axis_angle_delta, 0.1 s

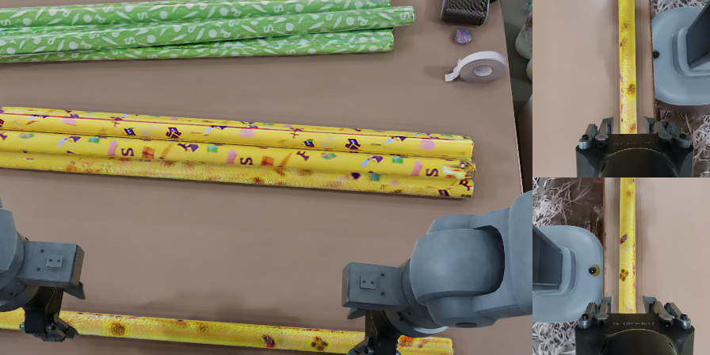R 285 -108 59, 0 25 -97, 100 -1 0, 45. L 294 243 59, 0 -14 -99, -100 2 -1, 45. Camera 94 -9 979, 40 2 -92, 5 -100 0

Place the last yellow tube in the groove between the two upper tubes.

right position: 0.1 0.0 -0.8; rotation: -0.30 -0.94 -0.18 0.1; gripper: 4.6
left position: -0.1 0.0 -0.8; rotation: -0.62 -0.73 -0.27 0.2; gripper: 4.5
